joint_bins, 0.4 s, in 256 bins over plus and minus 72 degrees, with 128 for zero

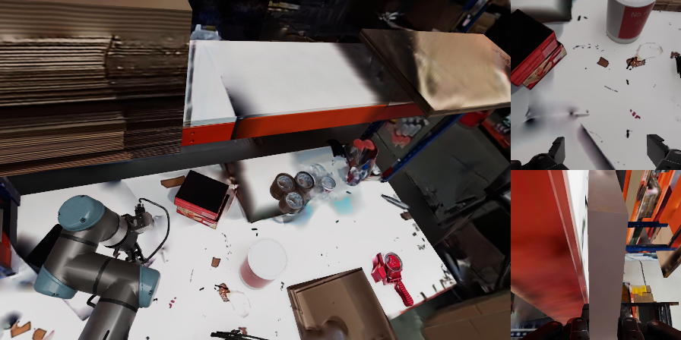R joints -214 -128 -136 -96 -158 -90, -128 -576 18, 56 -83 0, 0 0 100, 28. L joints 57 -108 113 -106 -107 -124, 377 6 314, 0 -35 -94, -100 0 0, 88. Camera 46 17 1204, 46 -40 -79, -36 -90 25

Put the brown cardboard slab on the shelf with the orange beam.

128 138 127 119 128 128 0 128 128 128 128 128 128 255
